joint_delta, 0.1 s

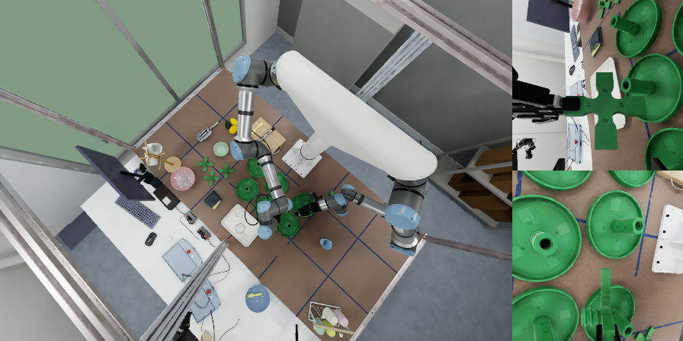R joints 42 -6 49 -113 145 130, 502 134 274, -48 11 -87, -87 -13 47, 12. L joints -16 -90 -122 -144 -54 42, 423 219 269, 77 -40 -49, -48 12 -87, 88. Camera 554 -51 1503, -13 -12 -98, -67 74 0

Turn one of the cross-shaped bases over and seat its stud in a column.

R500500500500500500488 L493489511499493500466
